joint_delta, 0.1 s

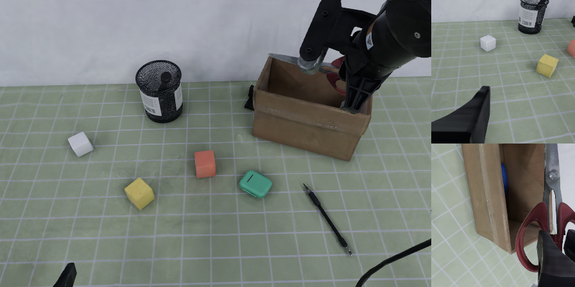R joints 26 94 -85 -20 53 -31, 418 -160 224, 57 -6 -82, 74 -41 54, 16. L joints -10 1 2 0 19 -1, 175 269 135, 92 -14 -36, -15 -99 0, 100. Camera 25 33 573, 61 1 -79, -1 -100 -2

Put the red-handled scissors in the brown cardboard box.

R421568371583563278496
